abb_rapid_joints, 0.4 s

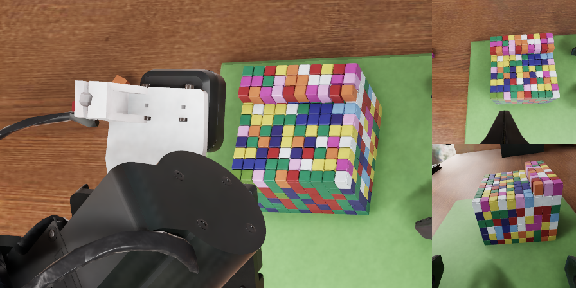R joints 7 127 50 11 -79 -58, 314 -41 32, -5 98 -18, 99 3 -13, 94. L joints -54 77 40 -24 -37 -43, 256 73 117, 71 4 -70, 0 -100 -6, 0. Camera 25 -203 698, 37 41 -83, 18 -91 -37
T_ROB_R: MoveAbsJ [7.4,126.7,50.4,10.9,-79.1,-57.8], vmax, fine, tool0;
T_ROB_R: g_MoveTo 93.6;
T_ROB_L: MoveAbsJ [-54.3,76.7,40.1,-24.2,-37.2,-42.7], vmax, fine, tool0;
T_ROB_L: g_MoveTo 0.0;

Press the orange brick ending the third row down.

T_ROB_R: MoveAbsJ [4.7,120.2,55.6,-11.5,-76.6,-76.3], vmax, fine, tool0;
T_ROB_R: g_MoveTo 94.6;
T_ROB_L: MoveAbsJ [-55.3,75.2,41.5,-24.2,-37.8,-44.4], vmax, fine, tool0;
